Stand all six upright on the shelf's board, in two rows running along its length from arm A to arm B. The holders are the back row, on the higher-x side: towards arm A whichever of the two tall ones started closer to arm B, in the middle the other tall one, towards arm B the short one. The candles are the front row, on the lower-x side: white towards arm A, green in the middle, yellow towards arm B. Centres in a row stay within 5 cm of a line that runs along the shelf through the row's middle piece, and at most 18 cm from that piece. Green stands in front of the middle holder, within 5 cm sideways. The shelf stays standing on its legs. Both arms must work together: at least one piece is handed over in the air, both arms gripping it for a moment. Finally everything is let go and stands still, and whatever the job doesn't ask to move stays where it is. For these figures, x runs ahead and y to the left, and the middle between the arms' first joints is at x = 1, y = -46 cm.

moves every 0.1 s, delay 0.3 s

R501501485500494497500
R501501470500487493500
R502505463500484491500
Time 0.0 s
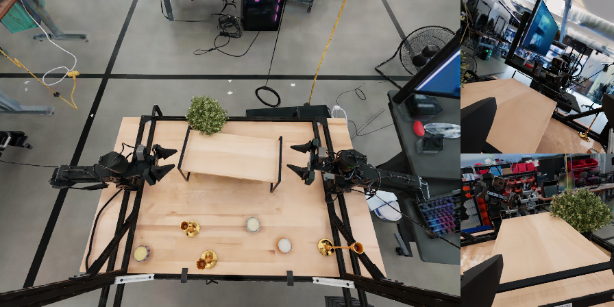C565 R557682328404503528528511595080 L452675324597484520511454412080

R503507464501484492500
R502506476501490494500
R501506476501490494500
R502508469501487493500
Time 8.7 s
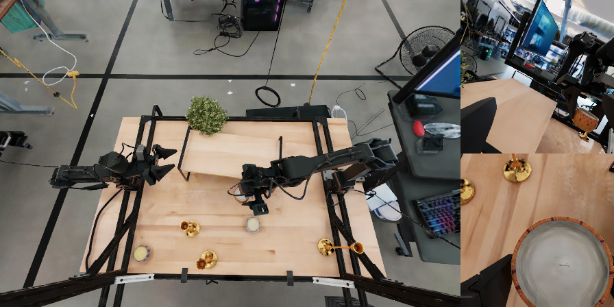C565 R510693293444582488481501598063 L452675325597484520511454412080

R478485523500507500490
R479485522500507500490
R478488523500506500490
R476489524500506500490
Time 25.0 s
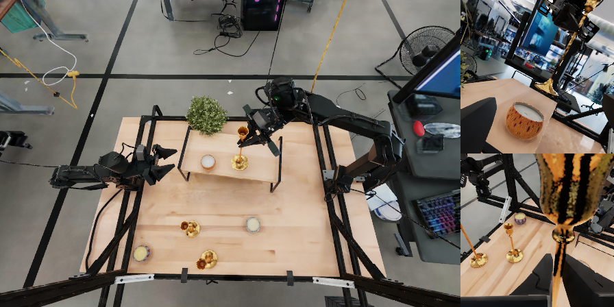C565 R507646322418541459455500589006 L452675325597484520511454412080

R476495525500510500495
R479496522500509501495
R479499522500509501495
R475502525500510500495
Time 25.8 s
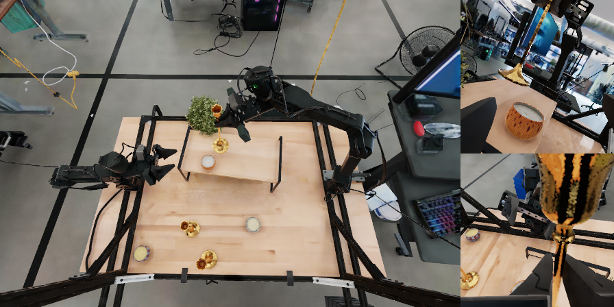C565 R488645340411541481480501598006 L452675325597484520511454412080

R494516507500503500495
R498517502
R498519501
R500515501
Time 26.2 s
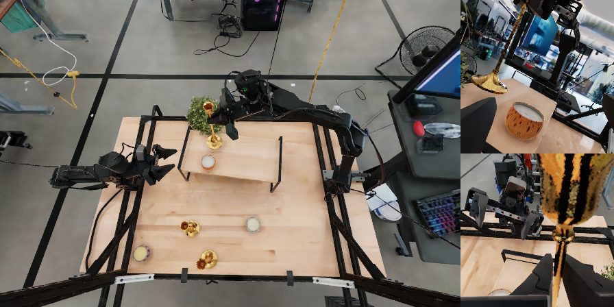C565 R482651347410541490489501599006 L452675325597484520511454412080

R500509500
R501507500
R500505500
R500503500
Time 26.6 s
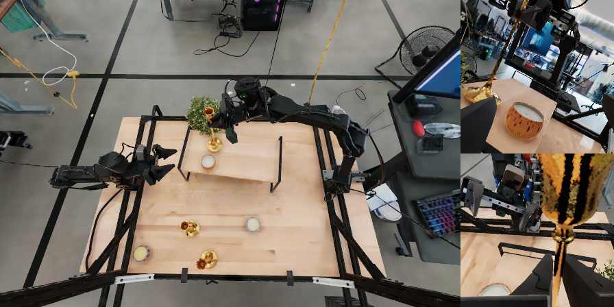C565 R481658347409541490489501599006 L452675325597484520511454412080

R500501500500501500523
R500501500500501500523
R500501501500500500517
hold
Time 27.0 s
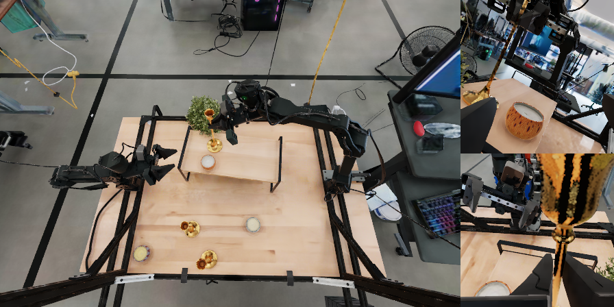C565 R481660347409541490489500599008 L452675325597484520511454412080

hold
hold
hold
R506498500500500500540
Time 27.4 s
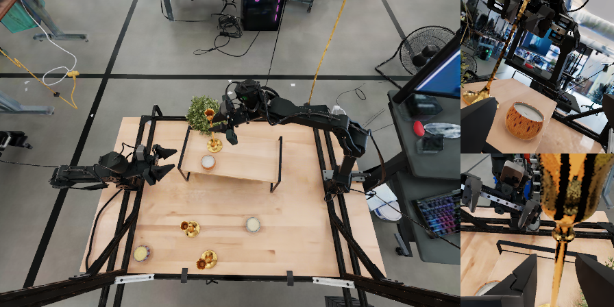C565 R481660347409541490490501599028 L452675325596484520511454412080

R512497501500500500540
R509497501500500500540
R513492501500500499520
R520485501500500500508
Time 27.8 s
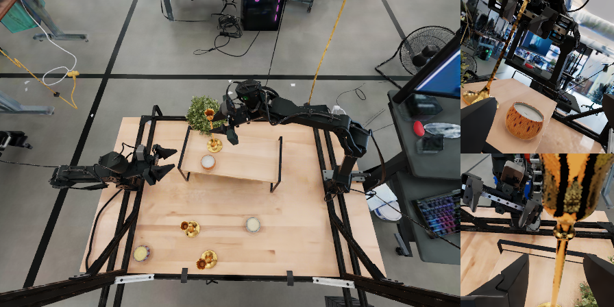C565 R483659347409540490490501599050 L452675325596484520511454412080

R515488501
R505496501
R500502499
hold
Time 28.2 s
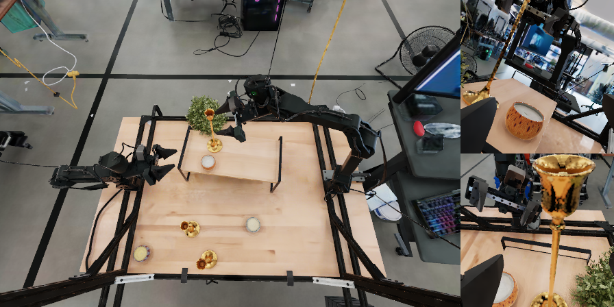C565 R489655348409540491490501600079 L452675325596484520511454412080

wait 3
L501500499
L503499495501502502500
L505497490503505504500
L508495484504507505500
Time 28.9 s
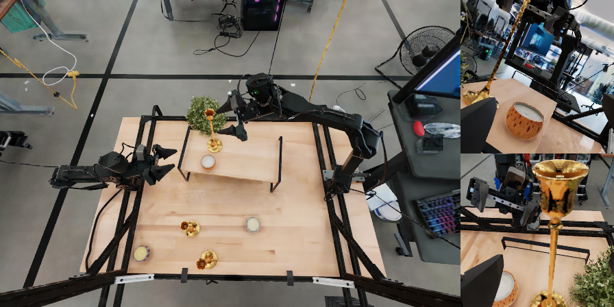C565 R489655348409540491490501600079 L452675324597484520511454412080

L511495478505510506500
L514495473507511508500
L517494469508513509500
L520495464509515509500
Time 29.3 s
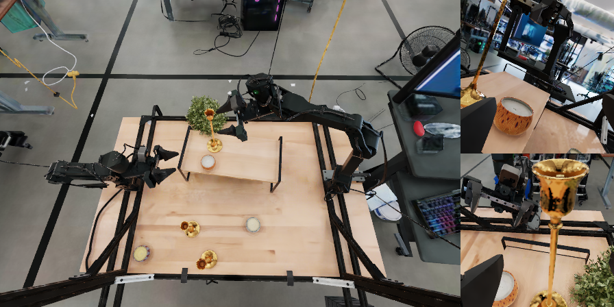C565 R489655348409540491490501600079 L455674319599490511506459409080

L522498459510516509500
L522501453511517509500
L522503449512518509500
L521506445512518508500
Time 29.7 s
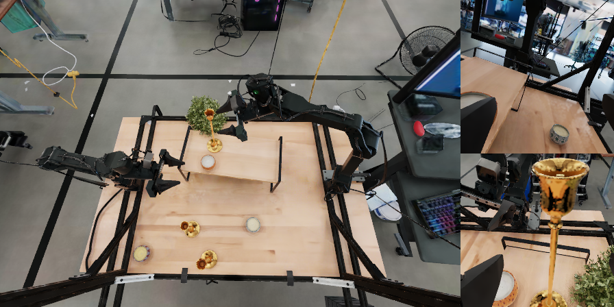C565 R489655348409540491490501600079 L462672304599503490491470405080

L520510442512519508500
L517516440512519508500
L514518440511518506500
L510522441511517505500
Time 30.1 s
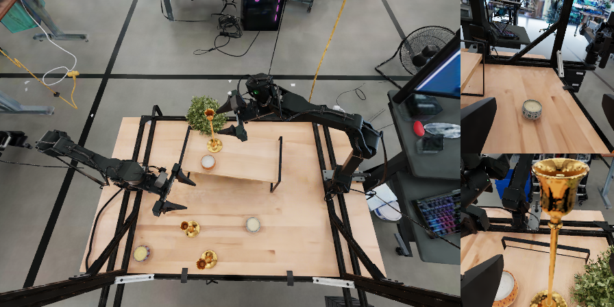C565 R489655348409540491490501600079 L470676285594518470473482405080

L506522445510516504500
L502522449509515504500
L500521456508513503500
L499519464506510502500
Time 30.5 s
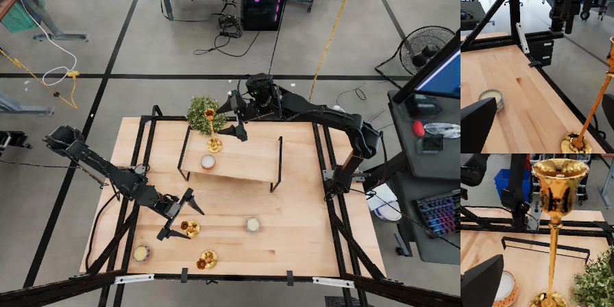C565 R489655348409540491490501600079 L475684261582532452452493413080

L499515474504507502500
L499509484503505501500
L499504493
L499501498
